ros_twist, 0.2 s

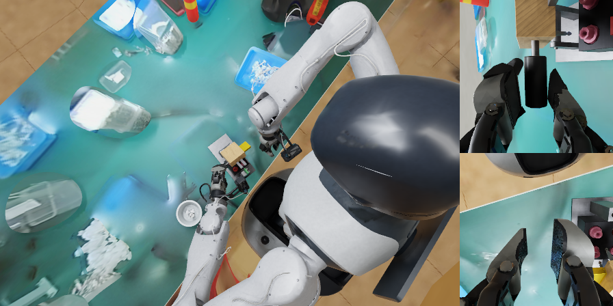R 213 -77 188, -40 11 -91, 24 97 1, 23. L 328 107 151, 51 -75 -43, -53 13 -84, 22. Camera 215 203 1179, 12 -16 -98, -77 -63 1

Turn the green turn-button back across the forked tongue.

right_twist: {linear: {x: 0.000, y: 0.000, z: 0.000}, angular: {x: 0.00, y: 0.00, z: 0.00}}
right_gripper: {position: 0.022}
left_twist: {linear: {x: -0.027, y: 0.007, z: -0.035}, angular: {x: -0.01, y: -0.08, z: 0.01}}
left_gripper: {position: 0.009}
